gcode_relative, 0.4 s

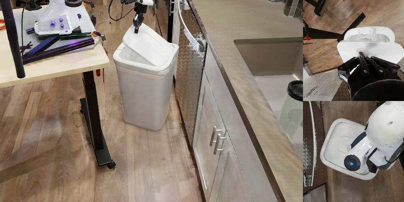R 404 120 -204, -27 -18 -95, 59 74 -31, 0. Camera -95 -1471 701, 26 70 -66, 94 -35 1

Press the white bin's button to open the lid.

G91 G1 X-6.7 Y27.5 Z-60.6 A-0.7 B3.8 C0.2 S0.0
